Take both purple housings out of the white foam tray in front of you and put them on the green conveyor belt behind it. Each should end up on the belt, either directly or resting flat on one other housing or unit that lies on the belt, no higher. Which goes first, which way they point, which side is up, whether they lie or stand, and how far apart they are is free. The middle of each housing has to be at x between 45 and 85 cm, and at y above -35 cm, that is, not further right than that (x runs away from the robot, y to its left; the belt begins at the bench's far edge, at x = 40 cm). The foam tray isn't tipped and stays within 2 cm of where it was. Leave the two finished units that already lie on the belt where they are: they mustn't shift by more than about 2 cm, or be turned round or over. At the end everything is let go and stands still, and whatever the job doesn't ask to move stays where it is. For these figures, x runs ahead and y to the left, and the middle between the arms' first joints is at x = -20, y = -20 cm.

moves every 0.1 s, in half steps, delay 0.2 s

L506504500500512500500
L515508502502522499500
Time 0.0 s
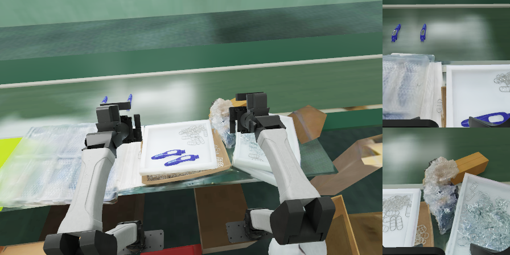C551 R548656371494568573600501507073 L435651359493563577600501508073

L530520503501546498494
L546534501499566496494
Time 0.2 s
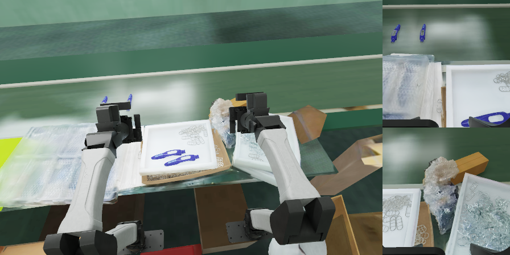C551 R548656371494568573600501507073 L435651359494563578600501507073

L561552496496588495493
L574564496494602495500
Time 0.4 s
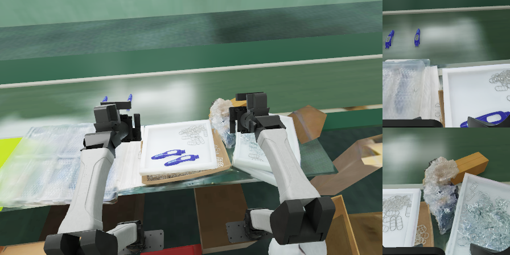C551 R548656371494568573600501507073 L436650360502561579600501497067

L581572498494612494491
L584574493493616492500
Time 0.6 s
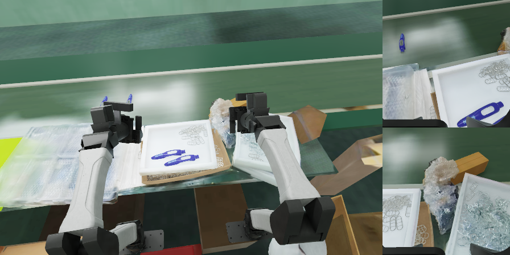C551 R548656371494568573600501507073 L440651361517560578598501478063

L583556498499616490492
L580532507511616488500
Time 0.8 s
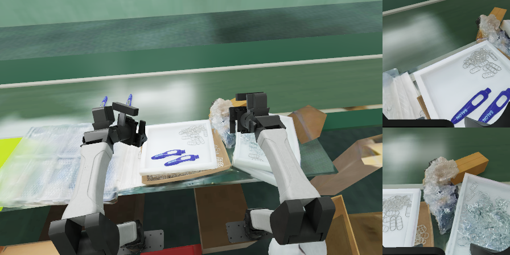C551 R548656371494568573600501507073 L445658360538564567588497453057

L569526515519608488493
L562534517522598489500
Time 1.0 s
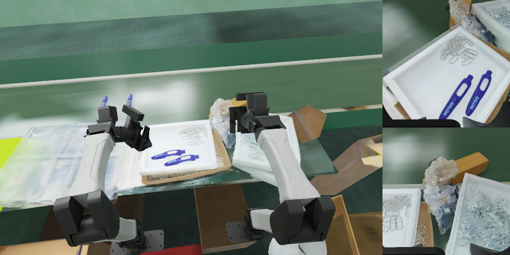C551 R548656371494568573600501507073 L450664359557566549572489431053

L551552516522578491500
L538566516521558494500
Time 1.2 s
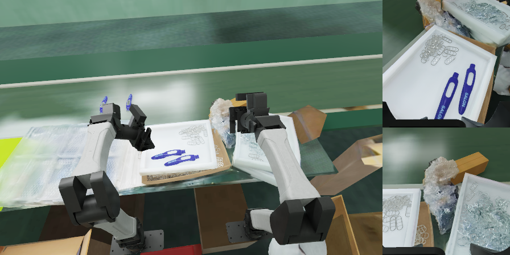C551 R548656371494568573600501507073 L456667359572563528546485412046

L524562510515536495500
L517556501507522496500
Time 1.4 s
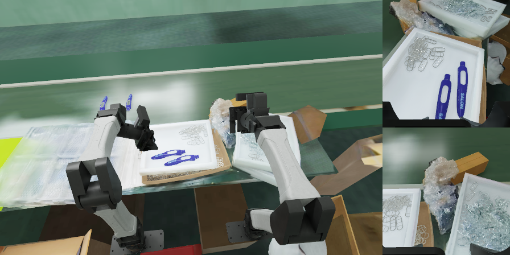C551 R548656371494568573600501507073 L458671360576561520534489407046

L513544494501512496500
L513538488494508495500
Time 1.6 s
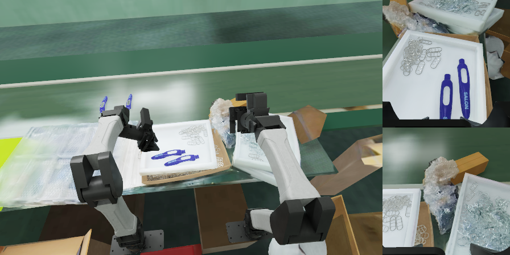C551 R548656371494568573600501507073 L459674362578560517526494404046

L512530486492506494500
L512528486492504494500
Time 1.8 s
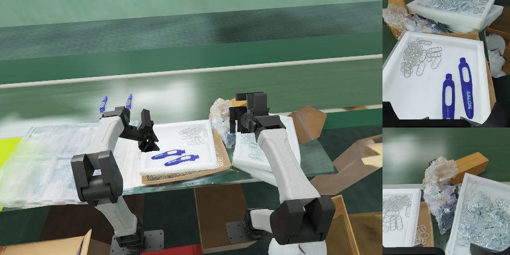C551 R548656371494568573600501507073 L459676362578560517523497403046

L512528486490504495500
L510528484490504495500
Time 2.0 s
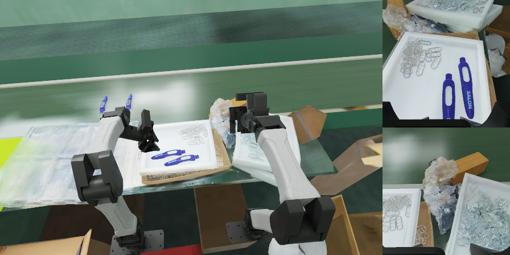C551 R548656371494568573600501507073 L459676362579560517523498403046

L509522487491502497500
L505512490495502497500
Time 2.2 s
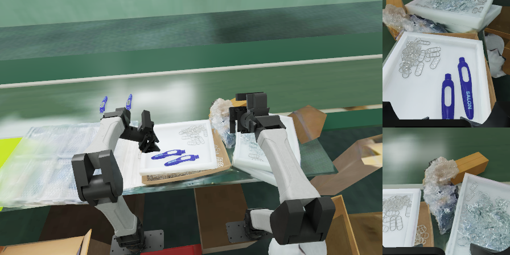C551 R548656371494568573600501507073 L460677362579559516522496403046

L505504494
hold
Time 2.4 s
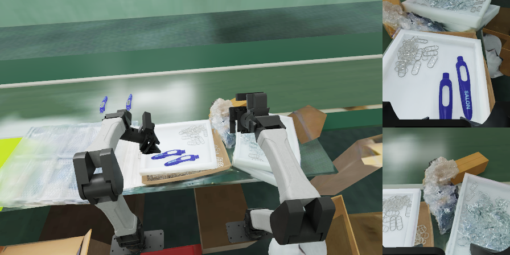C551 R548656371494568573600501507073 L460679361580559514521494403046

hold
hold
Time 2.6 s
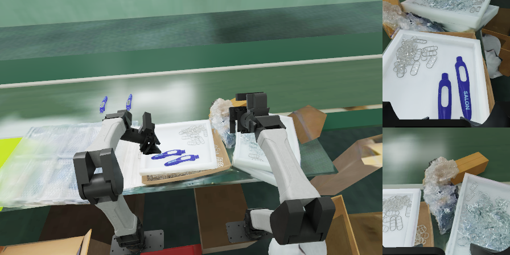C551 R548656371494568573600501507073 L461679361580558514521494402046

hold
L501516496
L500530494
L501544496
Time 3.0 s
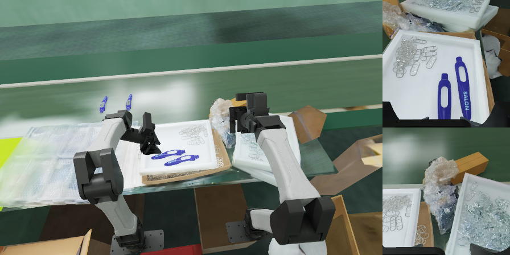C551 R548656371494568574600501507073 L461679361580558513521493402046

L500548500
L498546501
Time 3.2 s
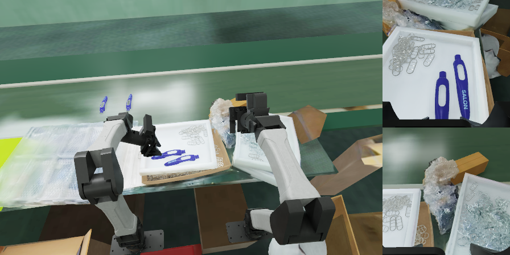C551 R548656371494568574600501507073 L461682360580558513521492403046

L499540502
L499530504
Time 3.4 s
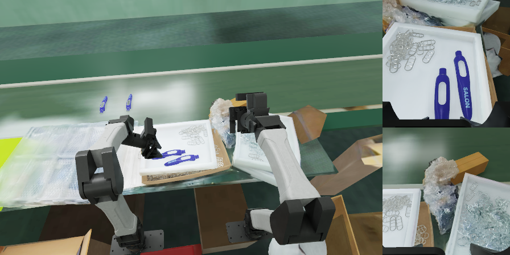C551 R548656371494568574600501507073 L461687359580558513521493402046

L497522505
L499514504
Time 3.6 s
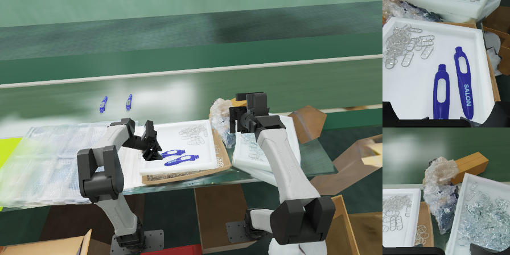C551 R548656371494568574600501507073 L461690359580558512521492403046

L497508505
L498504507
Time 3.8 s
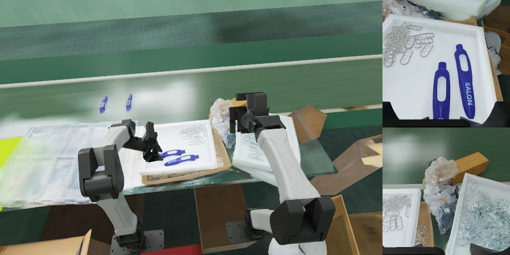C551 R548656371494568574600501507073 L461692359580558512521492403046

L498502507
L498500507
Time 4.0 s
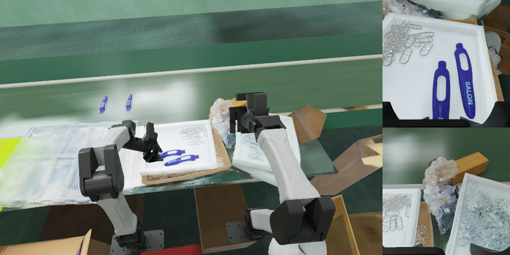C551 R548656371494568574600501507073 L461693359580558512521492403046

L498500507
L498500507
L497500505
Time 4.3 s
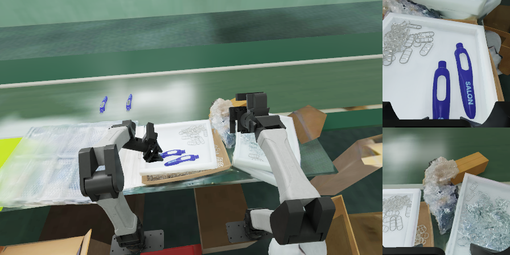C551 R548656371494568574600501507073 L461693359580558512521492403046

hold
hold
